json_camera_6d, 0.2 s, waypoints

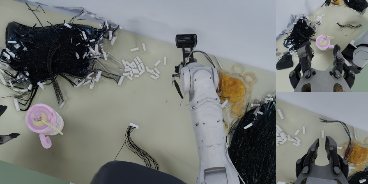R 174 -95 1287, -2 -26 97, 100 -5 1, 20. L -360 86 1006, 73 -27 63, 48 86 -17, 69. Camera 1282, 0 -20 -98
{"right": {"position": [0.174, -0.095, 1.287], "rotation": [-0.041, -0.965, -0.259, 0.999, -0.046, 0.012], "gripper": 0.020}, "left": {"position": [-0.360, 0.086, 1.006], "rotation": [0.496, -0.428, -0.756, 0.478, 0.861, -0.175], "gripper": 0.069}}

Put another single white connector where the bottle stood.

{"right": {"position": [0.174, -0.099, 1.302], "rotation": [-0.040, -0.965, -0.259, 0.999, -0.045, 0.012], "gripper": 0.019}, "left": {"position": [-0.361, 0.086, 1.006], "rotation": [0.495, -0.430, -0.755, 0.482, 0.859, -0.173], "gripper": 0.070}}
